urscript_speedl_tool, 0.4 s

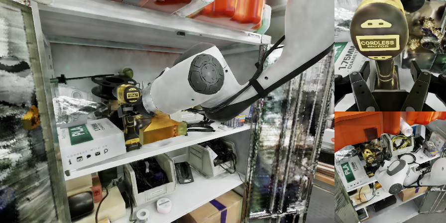R -113 121 536, -53 36 77, 83 1 56, 69. Camera 572, 0 21 98, 100 0 0

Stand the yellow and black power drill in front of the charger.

speedl(in_tool([0.000, 0.000, 0.061, 0.00, 0.01, 0.01]), a=5)
rq_move(54)
